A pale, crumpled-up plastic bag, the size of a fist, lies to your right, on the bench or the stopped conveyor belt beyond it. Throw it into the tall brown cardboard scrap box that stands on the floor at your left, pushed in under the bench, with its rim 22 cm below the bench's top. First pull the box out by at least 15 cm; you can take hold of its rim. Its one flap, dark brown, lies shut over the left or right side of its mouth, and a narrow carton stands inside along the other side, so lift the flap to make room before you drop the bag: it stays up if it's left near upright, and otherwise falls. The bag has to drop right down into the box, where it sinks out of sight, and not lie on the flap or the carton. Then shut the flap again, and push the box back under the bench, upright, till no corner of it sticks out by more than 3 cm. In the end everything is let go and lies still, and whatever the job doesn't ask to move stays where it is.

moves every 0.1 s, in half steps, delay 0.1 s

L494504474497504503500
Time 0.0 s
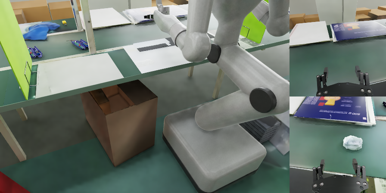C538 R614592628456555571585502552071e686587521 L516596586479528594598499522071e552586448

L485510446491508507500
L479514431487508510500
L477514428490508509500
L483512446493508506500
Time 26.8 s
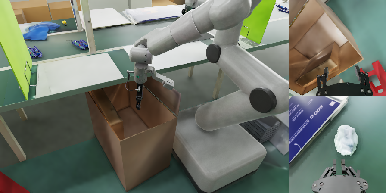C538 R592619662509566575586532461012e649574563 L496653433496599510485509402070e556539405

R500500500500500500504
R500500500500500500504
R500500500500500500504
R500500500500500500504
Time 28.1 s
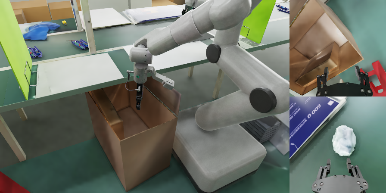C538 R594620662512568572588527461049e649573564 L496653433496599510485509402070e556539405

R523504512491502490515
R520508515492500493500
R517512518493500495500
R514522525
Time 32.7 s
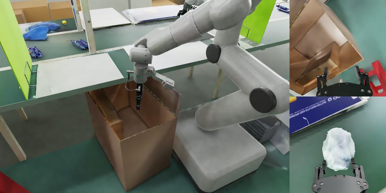C538 R585616653502569572600506492062e654572567 L496653433496599510485509402070e556539405

R458490459503470488500e503514486
R463496463500478494500
R461490464503478493500
R454488455503470488500
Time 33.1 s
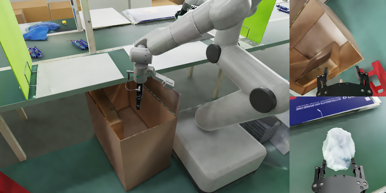C538 R578615646494568573600499509061e655573565 L496653433496599510485509402070e556539405

R466490467501478492500
R467490469502478494500
R457488457503472493500e500510489
R465490464502478494500e495512485
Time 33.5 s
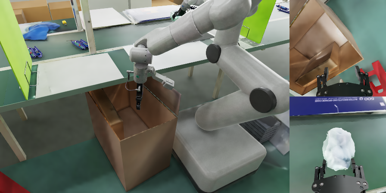C538 R570613639485568572596492527061e655574565 L496653433496599510485509402070e556539405

R462496456501480498500
R457494448503474499500
R457494448503474499500
R462496450503478499500
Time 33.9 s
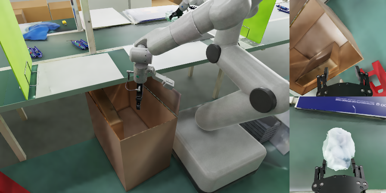C538 R562611629474568569590490543061e656575563 L496653433496599510485509402070e556539405

R460496445502478501500e500514483
R458498438501476503500e502516479
R471502456498484504500
R472500458501484503500
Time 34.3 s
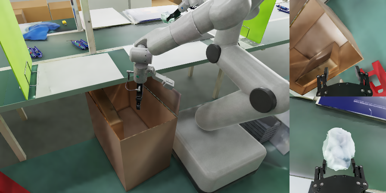C538 R554611619463567565582490556061e657577561 L496653433496599510485509402070e556539405

R463498448501480503500
R458500438500478504500
R472500458501486503500
R472500458501484503500
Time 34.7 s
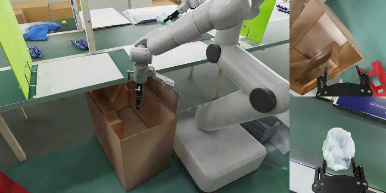C538 R547610609454565560574492566061e657577560 L496653433496599510485509402070e556539405

R462498445502480505500
R458496438502478505500e499504493
R472498458501484503500
R469500455498484504500
